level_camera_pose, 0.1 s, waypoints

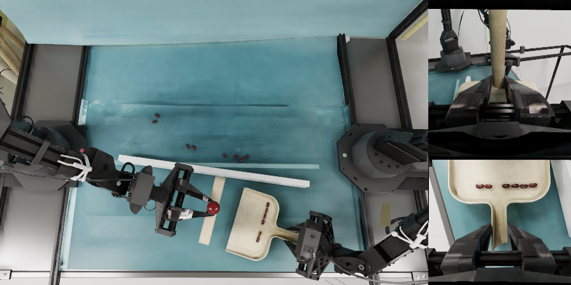R 218 752 -58, -53 82 19, 31 -2 95, 25. L 8 598 10, 97 -6 -26, -26 1 -97, 18. Camera 795, 3 97 25, 100 -3 0
R554688235447582519531498595025 L502650253597494474474501403018

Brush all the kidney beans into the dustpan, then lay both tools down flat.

R544685237445581518531500595000 L490651254595493468468500405000
